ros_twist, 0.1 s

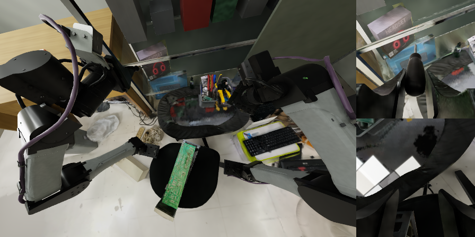R 270 -167 231, 46 -10 -88, -35 -93 -8, 51. L 247 262 413, 99 -6 -16, -8 -99 -12, 24. Camera 18 10 657, 32 16 -93, 20 -98 -10

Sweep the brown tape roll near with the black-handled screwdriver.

right_twist: {linear: {x: 0.000, y: 0.000, z: 0.000}, angular: {x: 0.02, y: 0.03, z: 0.03}}
right_gripper: {position: 0.052}
left_twist: {linear: {x: 0.022, y: 0.140, z: 0.075}, angular: {x: -0.07, y: 0.02, z: 0.51}}
left_gripper: {position: 0.000}
